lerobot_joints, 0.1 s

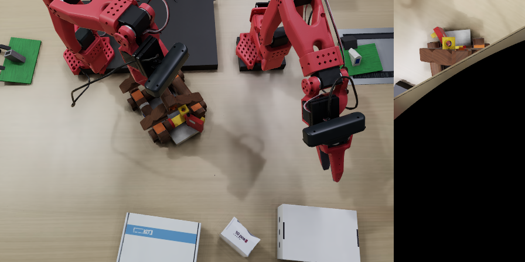R joints -56 -3 -7 94 64, 113 -21 121, 6 6 -100, 45 -89 -3, 19. L joints -14 -5 24 30 -2, 276 261 102, 64 17 -75, -74 -12 -66, 31. Camera 408 37 641, -36 1 -93, 4 100 -1
{"right_j1.pos": -55.9, "right_j2.pos": -2.6, "right_j3.pos": -6.6, "right_j4.pos": 94.1, "right_j5.pos": 63.7, "right_grip.pos": 16, "left_j1.pos": -14.0, "left_j2.pos": -5.2, "left_j3.pos": 23.5, "left_j4.pos": 30.1, "left_j5.pos": -2.0, "left_grip.pos": 27}

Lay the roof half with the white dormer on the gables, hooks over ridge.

{"right_j1.pos": -57.4, "right_j2.pos": -3.0, "right_j3.pos": -5.0, "right_j4.pos": 92.9, "right_j5.pos": 63.9, "right_grip.pos": 5, "left_j1.pos": -16.4, "left_j2.pos": -5.8, "left_j3.pos": 22.5, "left_j4.pos": 32.8, "left_j5.pos": -1.7, "left_grip.pos": 27}
